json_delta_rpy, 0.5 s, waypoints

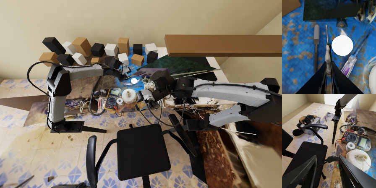R 85 -37 216, -30 77 -56, 93 37 2, 50. L 412 84 38, 27 -52 -81, -88 -47 0, 12. Camera -68 -34 657, 45 -2 -89, -1 -100 1

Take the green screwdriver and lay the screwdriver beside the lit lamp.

{"right": {"position": {"x": -0.2, "y": -5.4, "z": -0.5}, "rotation": {"roll": -0.3, "pitch": 0.0, "yaw": -1.0}}, "left": {"position": {"x": 2.3, "y": 4.1, "z": -25.1}, "rotation": {"roll": 1.2, "pitch": 0.5, "yaw": 1.0}, "grip": 0.00}}
